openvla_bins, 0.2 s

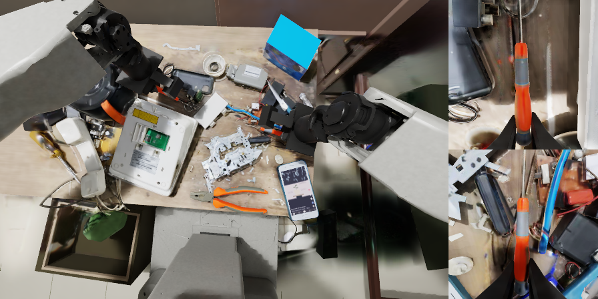R 158 -40 481, -19 2 98, 27 -96 7, 13. L -189 -171 503, 3 11 99, -47 88 -9, 14. Camera 514, -4 -10 -99

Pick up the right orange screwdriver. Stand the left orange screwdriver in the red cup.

121 121 107 136 110 132 0 127 125 95 142 102 129 0
